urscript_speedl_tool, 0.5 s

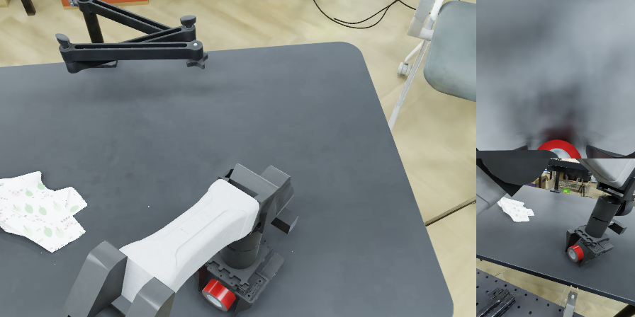R -32 791 269, -9 99 -9, 81 2 -58, 71. Camera 804, 0 82 57, 100 0 0

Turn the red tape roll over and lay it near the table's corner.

speedl(in_tool([0.028, -0.001, -0.014, -0.01, 0.03, 0.00]), a=5)
rq_move(7)
